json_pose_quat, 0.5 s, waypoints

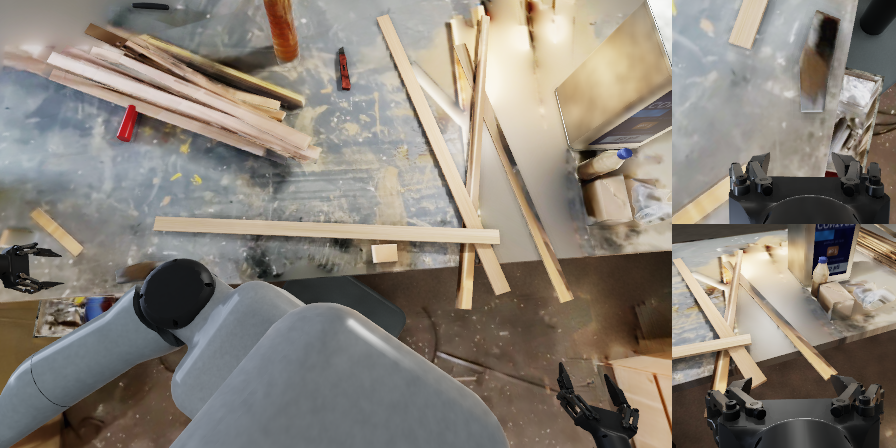R 294 -469 245, 76 27 -59, 34 -94 0, 89. L -191 643 140, 14 -12 -98, -63 -78 0, 71. Camera 111 12 972, 21 14 -97, 56 -83 0
{"right": {"position": [0.294, -0.469, 0.245], "rotation": [0.076, -0.879, -0.155, -0.445], "gripper": 0.089}, "left": {"position": [-0.191, 0.643, 0.140], "rotation": [0.031, 0.938, -0.333, 0.086], "gripper": 0.071}}

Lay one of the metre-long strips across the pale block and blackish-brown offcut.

{"left": {"position": [-0.203, 0.657, 0.150], "rotation": [0.032, 0.941, -0.325, 0.091], "gripper": 0.072}}
